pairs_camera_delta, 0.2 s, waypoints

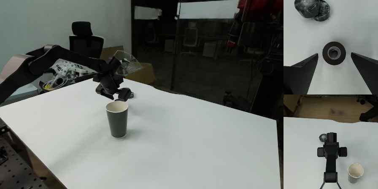R -124 29 821, 25 60 76, 86 22 -45, 72. Camera 432, 1 -90 -43

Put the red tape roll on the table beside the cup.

position x=+2 y=+6 z=+7 rotation rx=-0.1 ry=+0.0 rz=+0.0 grip=+1
